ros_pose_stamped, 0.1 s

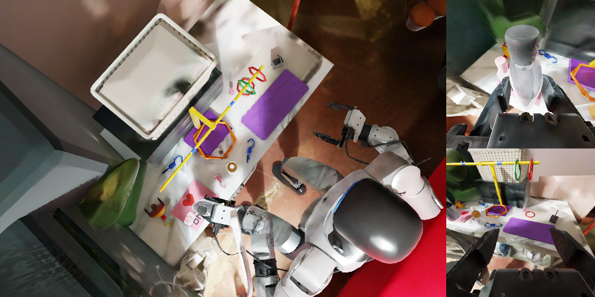R 164 -210 156, 93 26 -28, 26 -96 -3, 82. L 264 190 93, 81 35 -47, 40 -91 2, 41. Camera 246 141 1170, 8 -11 -99, -78 -63 0
right_pose: {position: {x: 0.1642, y: -0.2100, z: 0.1559}, orientation: {x: -0.793, y: -0.097, z: -0.595, w: 0.091}}
right_gripper: {position: 0.0822}
left_pose: {position: {x: 0.2645, y: 0.1903, z: 0.0929}, orientation: {x: -0.837, y: -0.183, z: -0.507, w: 0.097}}
left_gripper: {position: 0.0414}

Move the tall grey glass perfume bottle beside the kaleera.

left_pose: {position: {x: 0.2334, y: 0.2026, z: 0.1051}, orientation: {x: -0.826, y: -0.212, z: -0.512, w: 0.103}}
left_gripper: {position: 0.0000}
